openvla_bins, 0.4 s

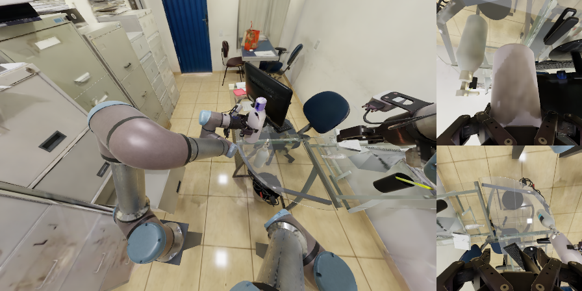R 449 -20 408, 13 14 98, -99 -9 14, 87. L 212 -115 709, 94 7 33, -16 -77 61, 81. Camera 771, -5 -59 -80

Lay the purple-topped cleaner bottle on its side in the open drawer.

128 128 128 128 128 128 255 44 111 188 68 86 94 119
